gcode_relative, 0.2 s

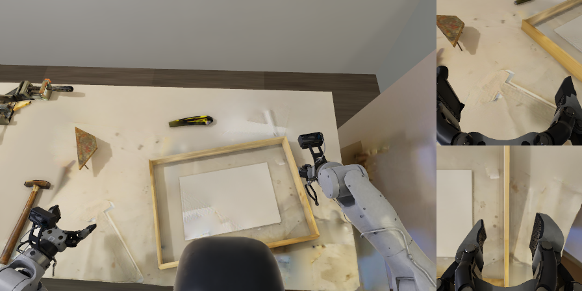R 542 -266 141, 54 13 -83, 24 -97 0, 60. L 352 449 148, 88 -36 -30, -37 -93 2, 121. Camera 70 -4 1114, 49 3 -87, 4 -100 -1

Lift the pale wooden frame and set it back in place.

M2
